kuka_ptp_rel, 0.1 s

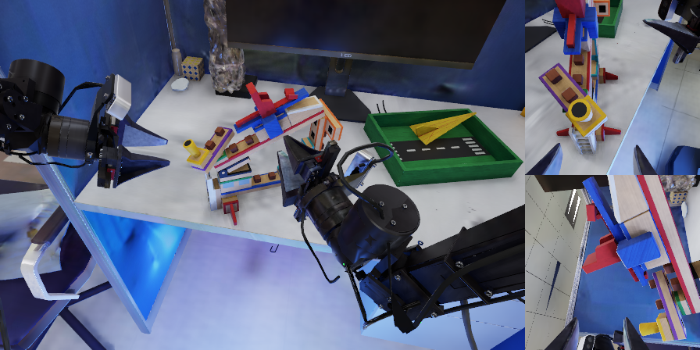R joints 47 91 24 79 21 90, 315 -36 220, 88 46 16, 11 15 -98, 33. L joints 2 86 60 -32 62 58, 331 158 197, 24 -89 -38, -97 -26 -1, 50. Camera -57 8 536, 71 -2 -71, 0 -100 3

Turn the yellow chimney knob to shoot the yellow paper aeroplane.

R: GRIP(34.1)
L: PTP_REL {A1 0.44, A2 -0.02, A3 0.42, A4 -1.18, A5 0.22, A6 0.84}
L: GRIP(50.0)
